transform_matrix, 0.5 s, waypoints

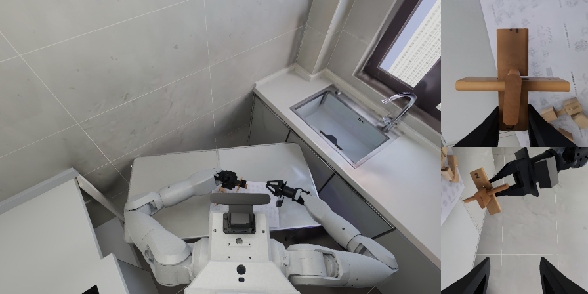R 464 -197 191, 38 92 0, 1 -1 100, 49. L 496 -4 138, 21 -39 -90, -90 29 -34, 27. Camera -110 38 1445, 55 3 -83, 2 -100 -2
right matrix: -0.923 0.011 0.384 0.464 0.384 -0.006 0.923 -0.197 0.012 1.000 0.002 0.191; gripper: 0.049
left matrix: -0.392 -0.896 0.208 0.496 -0.872 0.290 -0.394 -0.004 0.293 -0.336 -0.895 0.138; gripper: 0.027

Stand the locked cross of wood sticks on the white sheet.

right matrix: -0.919 0.019 0.393 0.462 0.393 -0.001 0.920 -0.217 0.018 1.000 -0.007 0.191; gripper: 0.050
left matrix: -0.371 -0.773 0.515 0.484 -0.895 0.151 -0.419 -0.015 0.246 -0.617 -0.748 0.084; gripper: 0.000
